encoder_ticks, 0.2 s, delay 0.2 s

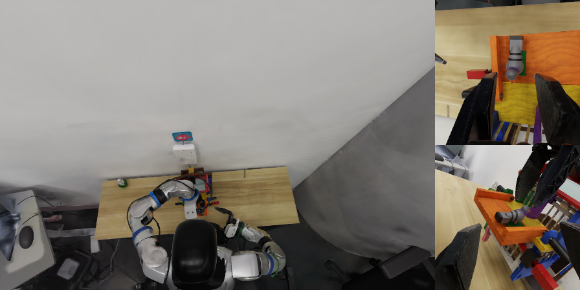R joints -15 -42 47 27 -6 -68 -2, 184 -46 152, 41 91 5, 79 -37 49, 64. L joints -77 41 -66 11 6 -43 -76, 224 19 171, -20 -30 -94, -1 95 -30, 29. Camera 30 -40 1205, 43 -2 -90, -1 -100 2
1880,1569,2585,2359,1982,1278,2027,64,1172,2517,1298,2179,2115,1564,1183,29

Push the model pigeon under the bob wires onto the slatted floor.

1880,1569,2585,2359,1982,1278,2027,64,1176,2527,1307,2174,2114,1558,1188,30
